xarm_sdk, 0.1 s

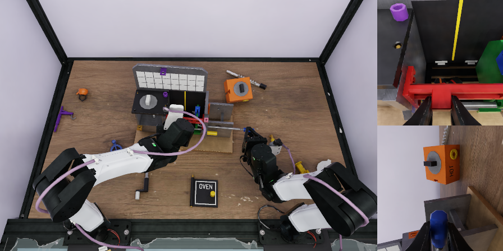R 317 -190 109, 96 8 -27, -27 1 -96, 14. L 332 64 142, 85 -8 -51, -9 -100 1, 16. Camera -178 25 979, 51 -1 -86, 0 -100 1
right.set_servo_cartesian([317.4, -190.2, 109.2, -105.6, 1.6, -85.7])
right.set_gripper_position(120)
left.set_servo_cartesian([332.0, 64.1, 142.2, 179.1, -59.2, -4.7])
left.set_gripper_position(138)

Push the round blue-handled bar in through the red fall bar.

right.set_servo_cartesian([319.5, -176.6, 109.2, -105.6, 2.1, -84.8])
right.set_gripper_position(83)
left.set_servo_cartesian([330.0, 61.3, 142.0, 178.7, -58.9, -5.3])
left.set_gripper_position(0)
